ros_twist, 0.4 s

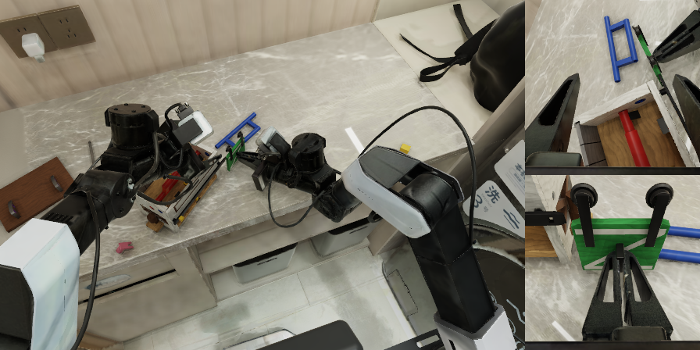R 504 -84 41, 73 63 -26, 65 -76 -1, 6. L 497 -9 141, 51 -69 -52, -85 -32 -41, 76. Camera 81 10 675, 49 -16 -85, -31 -95 0

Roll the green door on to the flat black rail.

right_twist: {linear: {x: 0.000, y: 0.001, z: -0.003}, angular: {x: -0.02, y: 0.00, z: -0.03}}
right_gripper: {position: 0.000}
left_twist: {linear: {x: 0.000, y: 0.000, z: 0.000}, angular: {x: 0.00, y: 0.00, z: 0.00}}
left_gripper: {position: 0.076}
